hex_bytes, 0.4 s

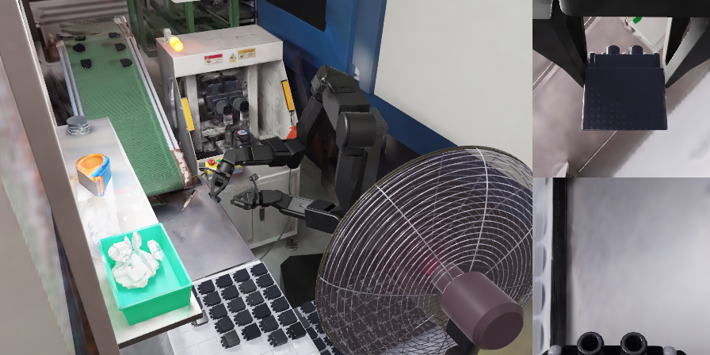R -211 1118 1514, -36 54 -76, -22 75 63, 47. L -128 1144 1511, -97 -10 -21, -22 74 64, 74. Camera 1235, 0 56 83, 100 0 0

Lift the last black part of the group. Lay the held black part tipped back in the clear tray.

7EB8108028057F2822A1E810807A4D80C8078033F9
